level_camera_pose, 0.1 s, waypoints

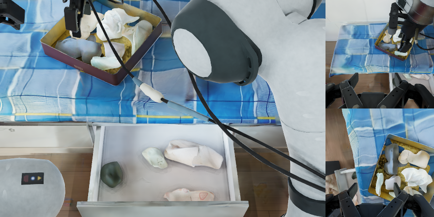R -210 669 728, -9 100 -2, 17 3 99, 88. L -332 508 552, 1 88 48, 100 0 -2, 89. Camera 851, 0 82 57, 100 0 0
R447667432491600498517503599088 L417627388501588548600500498089

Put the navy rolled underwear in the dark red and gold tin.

R451667430494600498516503599089
